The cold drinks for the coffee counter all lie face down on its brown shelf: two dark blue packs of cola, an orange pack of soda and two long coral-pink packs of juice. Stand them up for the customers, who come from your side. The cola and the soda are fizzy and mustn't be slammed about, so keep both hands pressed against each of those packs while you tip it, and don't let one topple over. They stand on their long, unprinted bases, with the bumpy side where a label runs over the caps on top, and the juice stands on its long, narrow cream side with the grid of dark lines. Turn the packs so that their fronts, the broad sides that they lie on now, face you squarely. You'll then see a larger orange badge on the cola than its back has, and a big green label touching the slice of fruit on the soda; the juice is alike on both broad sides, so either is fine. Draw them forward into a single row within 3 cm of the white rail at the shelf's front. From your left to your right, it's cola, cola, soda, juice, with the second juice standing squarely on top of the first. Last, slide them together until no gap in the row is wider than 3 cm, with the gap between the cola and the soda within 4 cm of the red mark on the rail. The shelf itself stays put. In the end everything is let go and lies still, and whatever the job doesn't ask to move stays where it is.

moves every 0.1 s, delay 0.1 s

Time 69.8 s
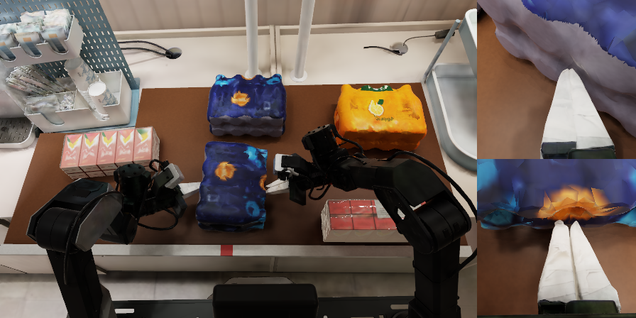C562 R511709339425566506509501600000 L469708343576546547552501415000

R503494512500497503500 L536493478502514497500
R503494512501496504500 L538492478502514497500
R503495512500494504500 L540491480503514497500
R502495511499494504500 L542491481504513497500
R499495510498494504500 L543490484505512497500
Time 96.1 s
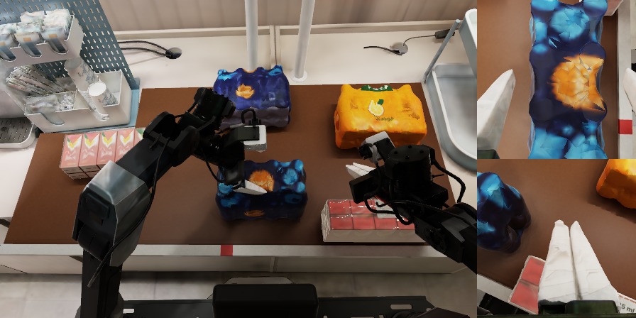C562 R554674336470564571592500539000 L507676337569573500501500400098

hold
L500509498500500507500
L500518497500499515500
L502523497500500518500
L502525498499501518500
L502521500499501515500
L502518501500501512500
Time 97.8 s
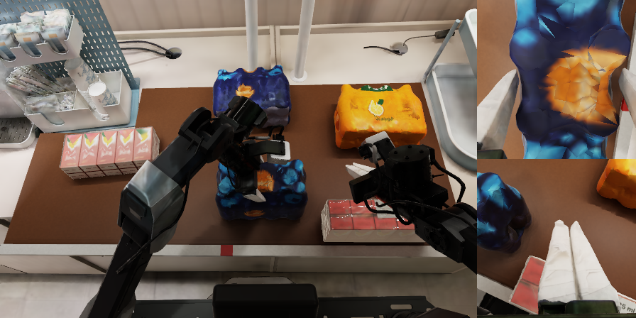C562 R554674336470564571592500539000 L507688336539592501501501400091

hold
L491499503500491502490
L483499507500482503490
L478499507500473504490
L474498508500469504490
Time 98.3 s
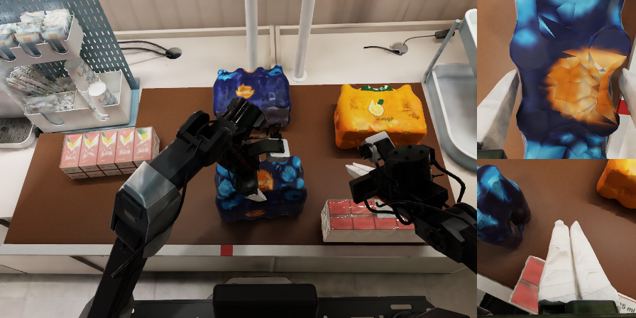C562 R554674336470564571592500539000 L505688337538592507516501401091

L471498507499466505490
L471498507499464505490
L471498507498464504490
L472497507498464504490
L472498506497463504490
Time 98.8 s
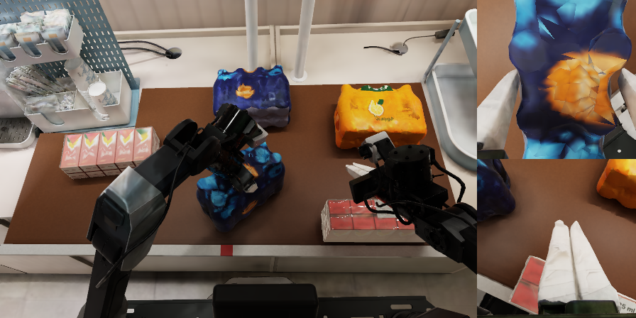C562 R554674336470564571592500539000 L493687340522595523570501429089

L471499505496463504460
L472499504497464503460
L472499504497464502460
L472498504498463502490
L471498504499462501490
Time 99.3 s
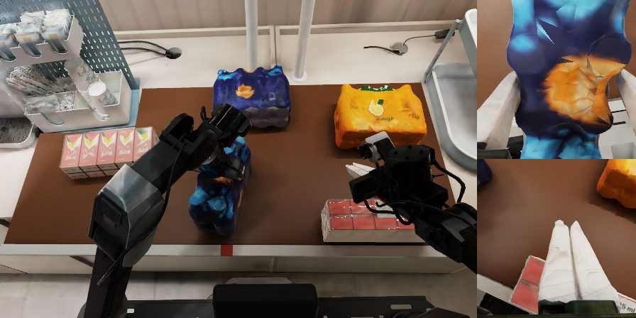C562 R554674336470564571592500539000 L481687341502597523599502486087

L471498505500463501490
L469498505501462501490
L468498503501462502490
L468498500500463502490
L468498494500464502490
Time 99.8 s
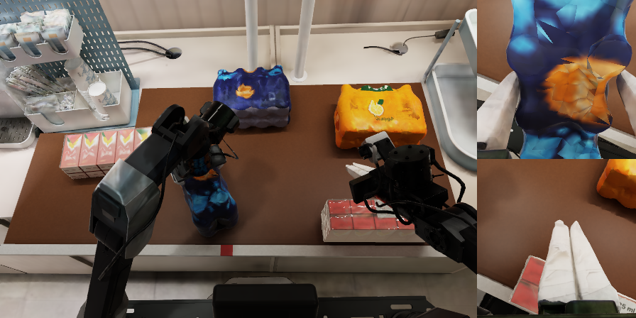C562 R554674336470564571592500539000 L469687340489598517587502549087

L467498490501463503490
L465497487502464503490
L466496484501466503490
L464496484501467503490
L462496485502468503490
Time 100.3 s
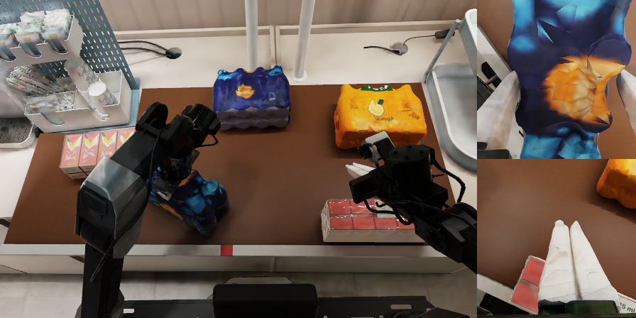C562 R554674336470564571592500539000 L456687335480598508541501591087

L453496489501477502490
L445496492501485502490
L440496494501488502490
L439496494501489503490
L440496495501490503490
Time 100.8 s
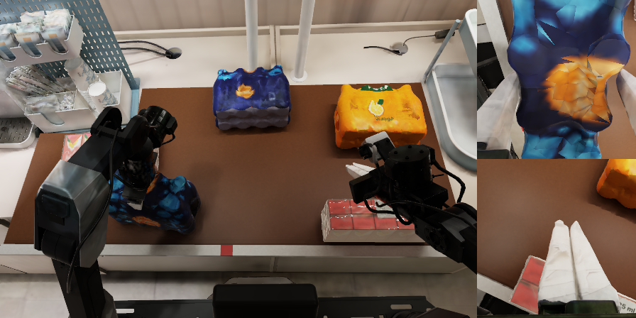C562 R554674336470564571592500539000 L436687330479598502512501599087

L440496495501490503490
L439496494502490503490
L440497494502490503490
L445497493501490503490
L449498492500492503490
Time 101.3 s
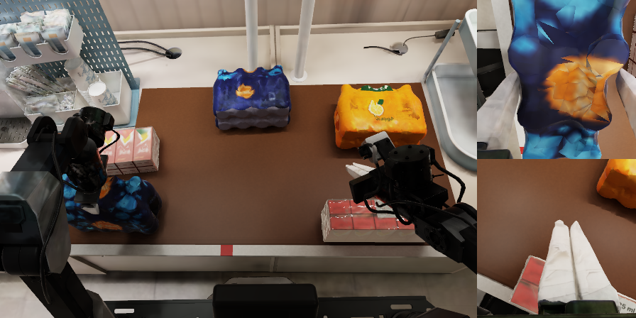C562 R554674336470564571592500539000 L411686328479598500499500600086

L459498493501495502490
L466498494502496502490
L479498496502498502490
L487498498502498502490
L492498499501498502490
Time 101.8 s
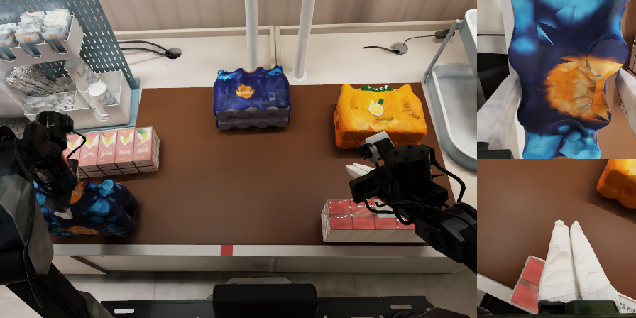C562 R554674336470564571592500539000 L398686325479598499495500600085

L493498500
L493498500
L493498500
L493498500
L495499499
L497499500
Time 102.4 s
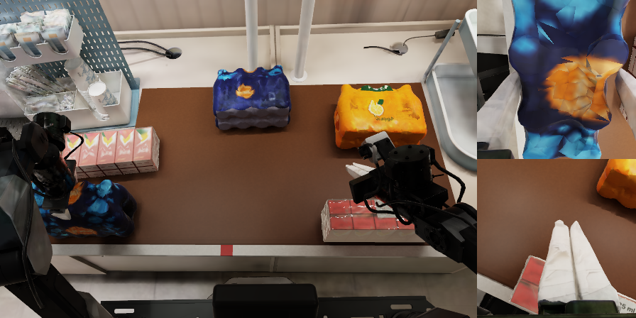C562 R554674336470564571592500539000 L397686325479598499494500600085

hold
hold
hold
L500499500501500501514
L500498500501500501514
R512504508 L501497500500501501511
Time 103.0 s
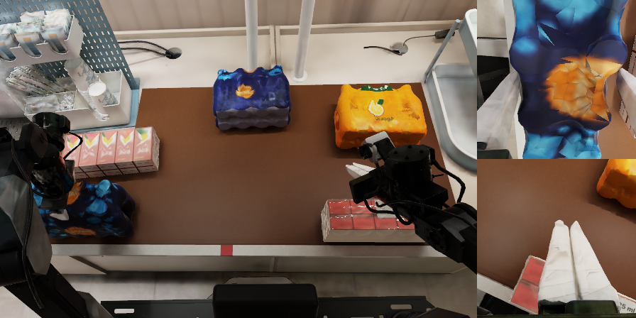C562 R554674336470564571592500539000 L395685325476597500493499600091

R524507516499501501500 L507499500499501498500
R542511528499503503500 L506497500499501500500
R551515535498502503500 L505495500499501501500
R558517539500502504500 L506493501499501502500
R559516540502501505500 L506493501499501502500
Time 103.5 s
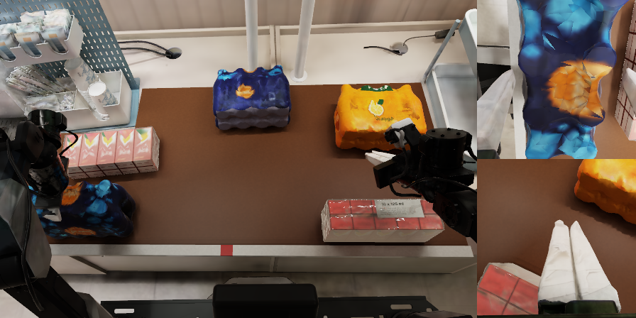C562 R569678347466563570591504541000 L394682324471596500492497600098

R560516540505500505500 L507494501499502502500
R560516540507497505500 L506495501498501502500
R560517539509495504500 L507495501498501501500
R561517539510495504500 L507495501499501501500
R558516538511493504500 L506496501499501501500
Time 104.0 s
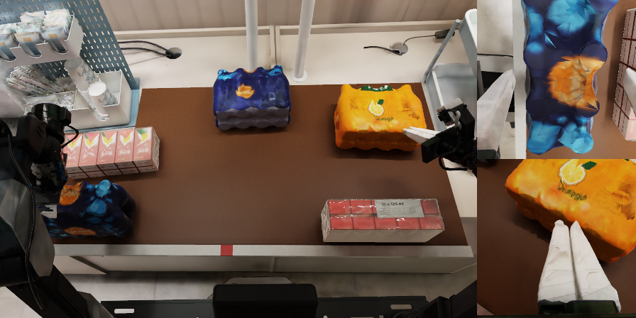C562 R596684366455551573587505549000 L394677324464593500492497600098

R555515536512492504500 L506497500499502501500
R543512528510495503500 L506497501499502501500
R531510520507497502500 L506496500498501501500
R515504510504498501500 L506498501
R506502504 L506502501
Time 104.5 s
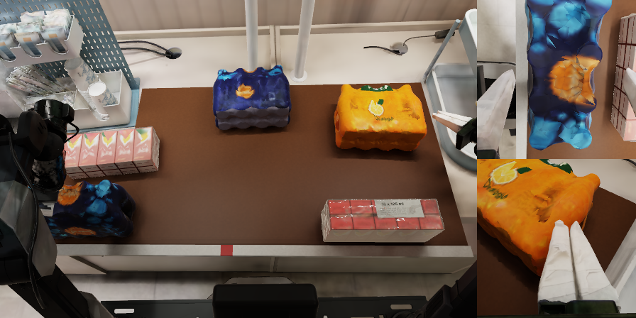C562 R616689379445536576581501558000 L394673324459591500493497600098

L506504501
L506504500
L506504500
L506505500
L505504500
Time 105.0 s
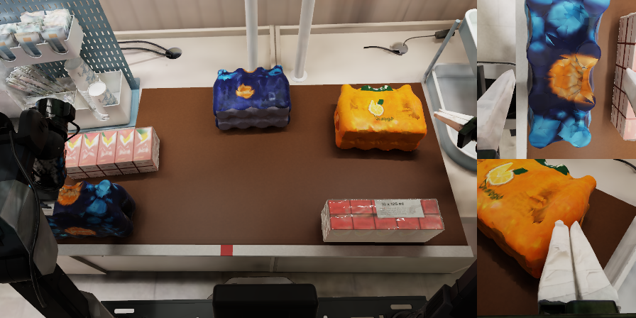C562 R617689380445535576581500559000 L394673325459591500493497600098

L503502501
L502502500
hold
hold
hold
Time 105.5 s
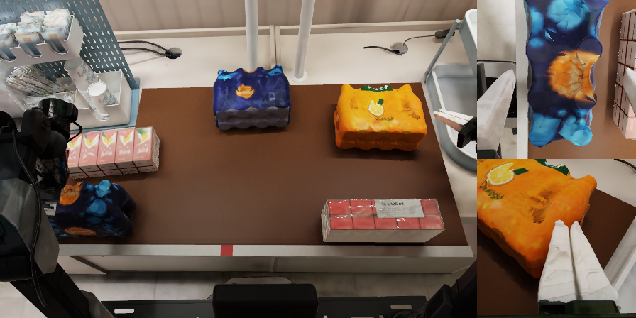C562 R617689380445535576581500559000 L395674325460592499493498600098

hold
R500512503
R500525506
R499539508499499500500
R498546509
R494538508499498500500
R490528506
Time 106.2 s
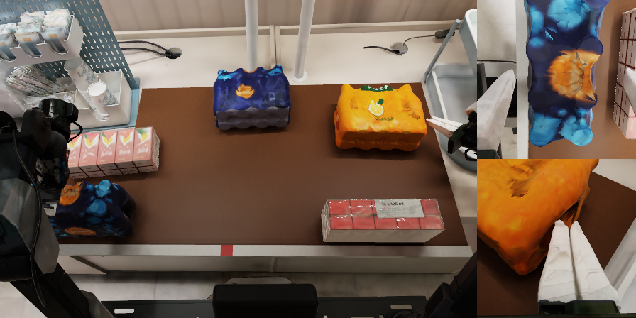C562 R617703383444535575580500560000 L395674325460592499494499600098

R489514504500498500500
R486506502500497501500
R480503501500495502500
R474502500499493503500
R469502501499492503500
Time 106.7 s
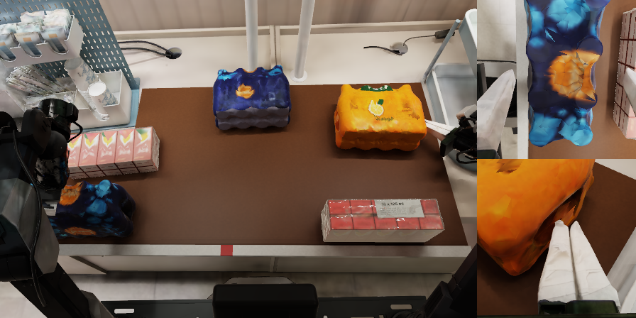C562 R616708385444535575580498560000 L395674325460592499493499600098

R466502502499491504500
R464502504499491503500
R464501505499491503500
R466501506499492502500
R467501506499493502500
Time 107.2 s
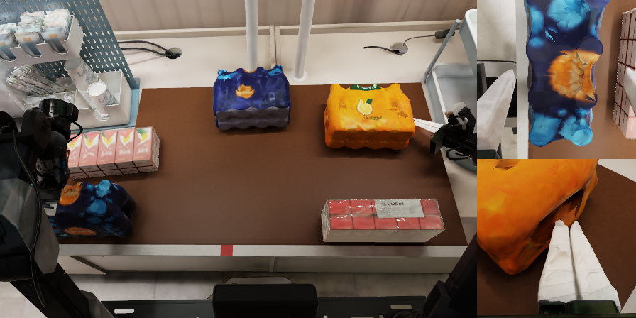C562 R608708387439534571575499566000 L395674325460592499493499600098

R475500505499495502500
R481500503500496501500
R492500502501500501500
R500501502501503501500
R505499500502504501500
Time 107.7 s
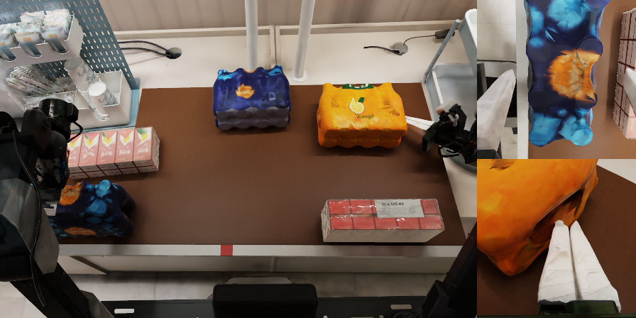C562 R604708389438533571575500566000 L395674325460592499493499600098

R510496499502506501500
R513479495502507501500
R513462492503508501500
R511447490505508501500
R508445489505507500500
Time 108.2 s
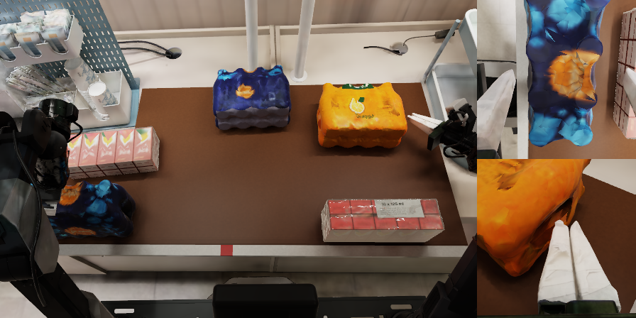C562 R607700387443530577581502559000 L395674325460592499493499600098

R504468493502504500500
R502488497
R501502499
R501503499
R501502499
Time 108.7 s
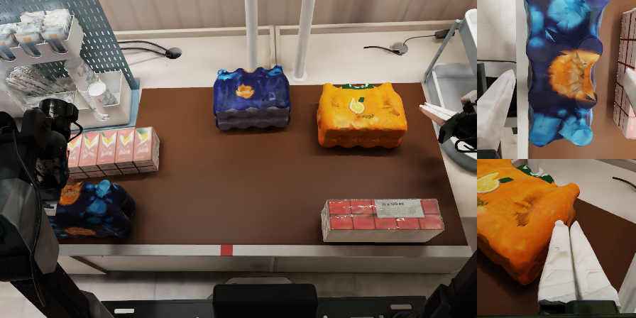C562 R609688385447527580583499556000 L395674325460592499493499600098

hold
hold
hold
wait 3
L512499505502508500460
R500499499 L524498511503516499460
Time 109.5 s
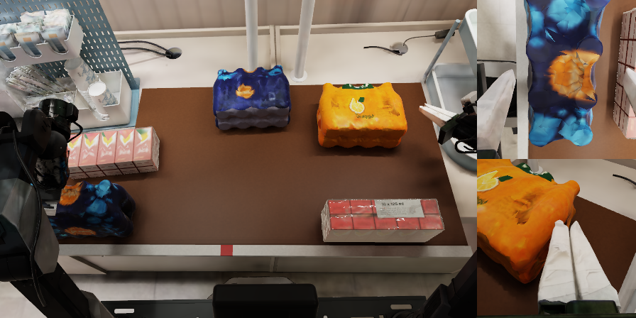C562 R609689385447527580583500555000 L396674325460592500495498600091

R499499498499500499500 L542497517505526499460
R499500498498500498500 L552498521506532499460
R498499497 L560500523507535498460
R498497498499500498500 L560502524508534498464
R497497498 L560504523509533499480
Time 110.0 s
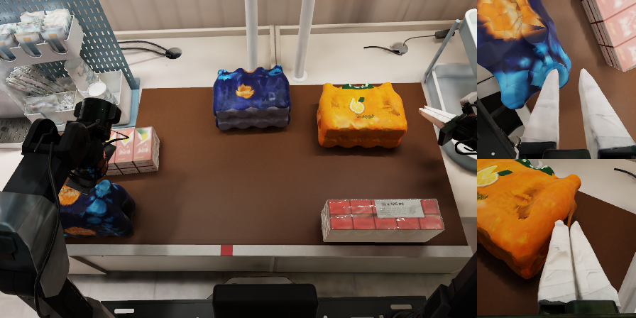C562 R609690384448530580584501554000 L419674336469591526543489590012

R497497497498500498500 L560505523509532499500
R498497497 L560507523510531499500
R497497498498499499500 L559508523511529499500
R497498499499499498500 L559509522511528500500
R497497499499499498500 L559510522511527500500
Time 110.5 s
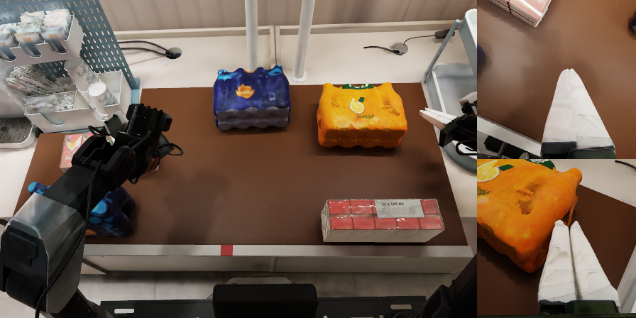C562 R609690382449534579584501554000 L449676349493584554583475550000

R496497499499499498500 L560512523512526500500
R497497499499499498500 L559513523512525500500
R497497499499499498500 L559513522513523501500
R497497499498499498500 L558513523514522501500
R496497499 L559513522515522501500
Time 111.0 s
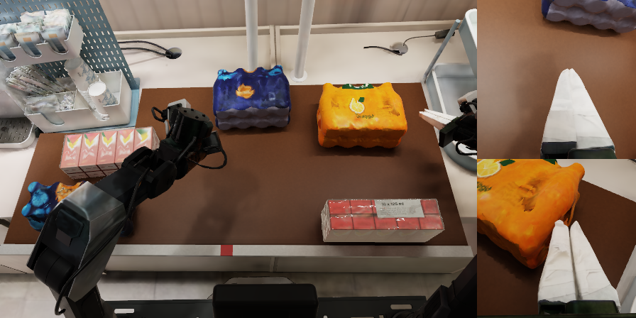C562 R609691381450538578584501554000 L478680361521569570595469502000

R496496499499499498500 L558513523515521501500
R497497499498499498500 L559513523516520502500
R497497499498499498500 L559513524517518502500
R497497500499499498500 L560510524518517501500
R496497499499498498500 L560510524519517501500
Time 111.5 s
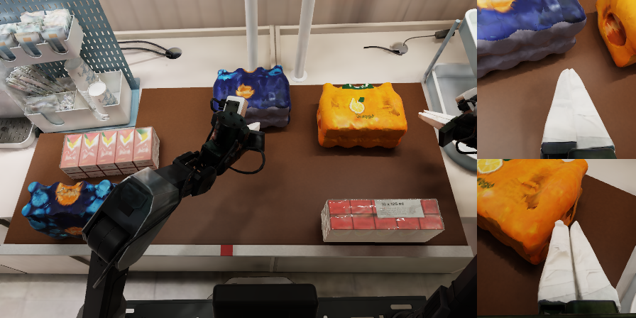C562 R608690380451543576584501554000 L508685373545548575589479460000

R497497499499498498500 L559510524519516501500
R497497500499499498500 L558510524519514501500
R497497500 L547507519516511501500
R497497500499499498500 L537505515513508500500
R498497500 L519502509508504500500
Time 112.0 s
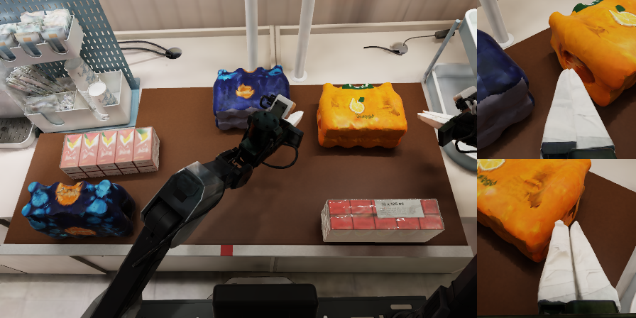C562 R607691380451546574584501555000 L534690384563528573576498435000

R498496501 L507498504503501499500
R498498500 L501496501
L501496501
L500497500
L500498500
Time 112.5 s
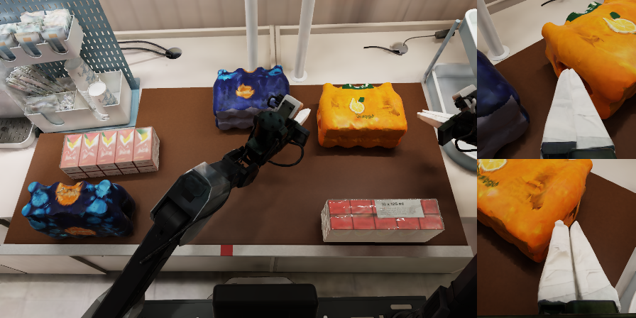C562 R607690380451546574583500555000 L537690385564524573575500434000

hold
hold
hold
R500513503500498500500 L503512502
R500525506500496500500 L505524504
R500540508499495501500 L508539505
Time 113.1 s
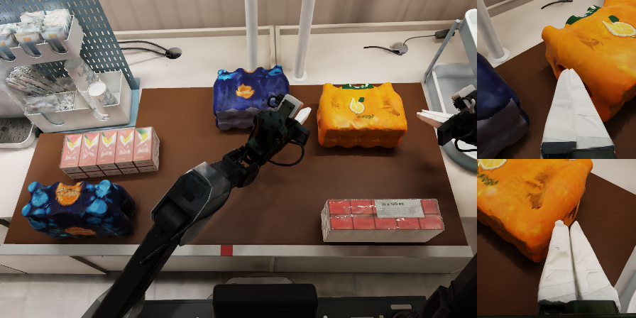C562 R607691381450546573582499557000 L538690386565522573575500433000

R499546509499494501500 L510550505499501501500
R495539508499494501500 L513542504
R493529507499494501500 L515530503500502501500
R485515504500492502500 L520514496500505500500
R478506501500491503500 L524501489500506499500
